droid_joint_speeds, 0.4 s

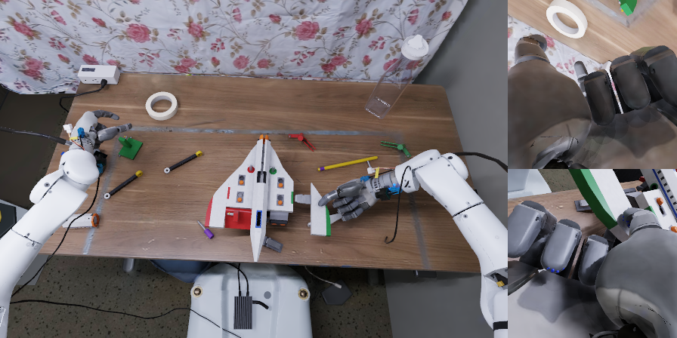R joints -14 -64 -48 -91 43 -59 64, 425 -180 152, -45 89 -1, -2 0 100, 11, tips -34 -157 229, -32 -175 231, -13 -144 135, 8 -147 132, 28 -154 129. L joints 41 67 20 -110 -35 48 21, 648 398 193, 45 -43 -78, 53 83 -15, 44, tips -63 139 226, -64 195 227, -25 147 126, -5 154 128, 13 161 121. Camera 149 4 947, 43 0 -90, 2 -100 1

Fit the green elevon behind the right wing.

[0.00, 0.00, 0.00, 0.00, 0.00, 0.00, 0.00, 1.00, 0.000, 0.000, 0.000, 0.000, 0.000, 0.000, 0.000, 0.000, 0.000, 0.000, 0.000, 0.000, 0.000, 0.000, 0.000, -0.75, -0.54, 0.90, 0.42, 0.59, 0.98, 0.29, 0.55, 0.000, 0.000, 0.000, 0.000, 0.000, 0.000, 0.000, 0.000, 0.000, 0.000, 0.000, 0.000, 0.000, 0.000, 0.000]
